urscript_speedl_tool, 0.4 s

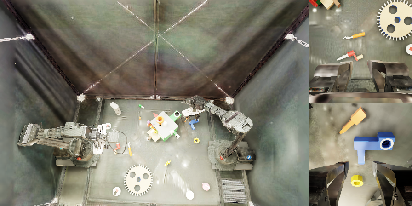R 281 1181 446, 8 96 -28, 96 1 28, 37. L -249 976 231, 29 96 -1, -2 0 -100, 24. Camera 1250, 1 90 44, 100 -1 0

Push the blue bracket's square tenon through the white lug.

speedl(in_tool([-0.001, 0.001, -0.002, 0.00, -0.01, 0.00]), a=5) # right
rq_move(87) # right
speedl(in_tool([0.000, 0.000, 0.000, 0.00, 0.00, 0.00]), a=5) # left
rq_move(149) # left
